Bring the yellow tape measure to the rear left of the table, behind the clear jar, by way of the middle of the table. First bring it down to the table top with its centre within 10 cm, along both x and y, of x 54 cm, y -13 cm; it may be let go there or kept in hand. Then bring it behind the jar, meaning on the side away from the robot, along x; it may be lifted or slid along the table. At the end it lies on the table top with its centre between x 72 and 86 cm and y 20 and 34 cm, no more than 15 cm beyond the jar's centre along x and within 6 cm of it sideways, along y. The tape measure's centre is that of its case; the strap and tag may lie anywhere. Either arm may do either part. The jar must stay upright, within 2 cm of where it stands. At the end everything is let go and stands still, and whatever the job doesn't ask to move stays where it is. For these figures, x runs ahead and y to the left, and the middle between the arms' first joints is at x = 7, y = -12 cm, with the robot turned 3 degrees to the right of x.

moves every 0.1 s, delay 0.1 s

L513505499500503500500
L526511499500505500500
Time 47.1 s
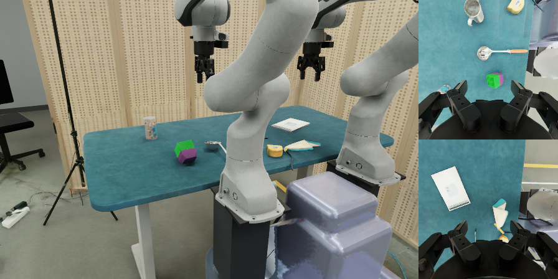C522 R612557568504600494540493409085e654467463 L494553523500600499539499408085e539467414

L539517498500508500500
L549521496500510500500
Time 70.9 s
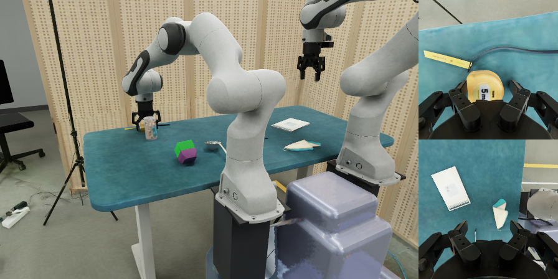C522 R612557568504600494540493409085e654467463 L419625592501600500597499526083e481509506

L497450498
L499437496
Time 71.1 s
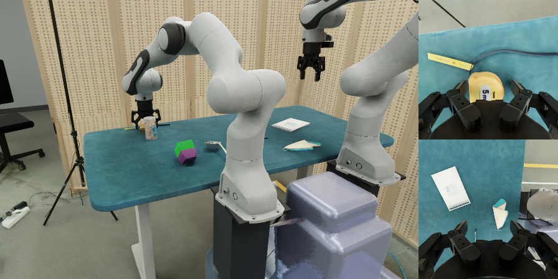C522 R612557568504600494540493409085e654467463 L418623593500600501597499526085e482508506

L501425493
L502418491
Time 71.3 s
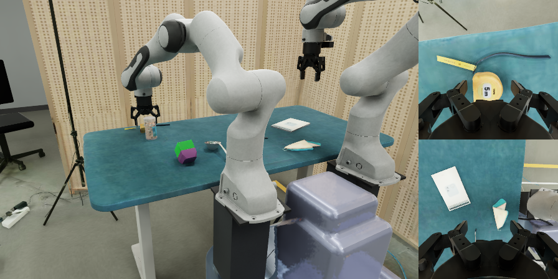C522 R612557568504600494540493409085e654467463 L417617595500600502597500526085e482506505

L503422489
L504429488
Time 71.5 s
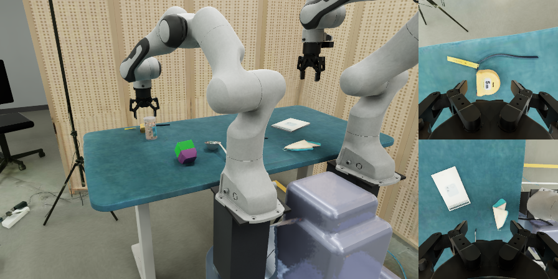C522 R612557568504600494540493409085e654467463 L417607595500600502597500526085e483502504

L505450487
L504468487
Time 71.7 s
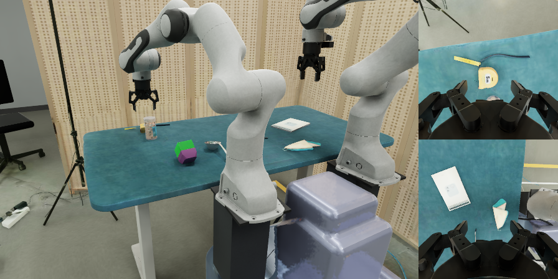C522 R612557568504600494540493409085e654467463 L417598595500600502597500526085e485498502

L504482487
L504489487
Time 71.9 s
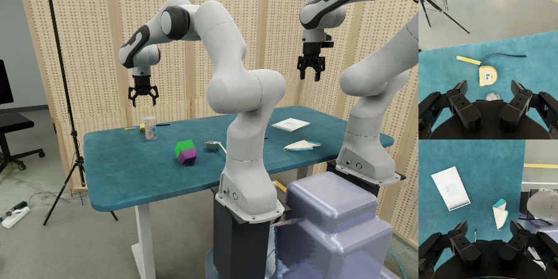C522 R612557568504600494540493409085e654467463 L417594595500600502597500526085e485497501

L504490488
L503490488
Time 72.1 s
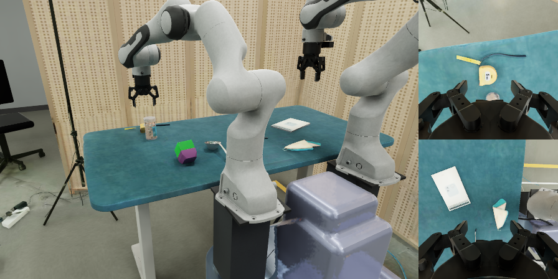C522 R612557568504600494540493409085e654467463 L417594595500600502597499526085e485496501

L503489489
L502489490
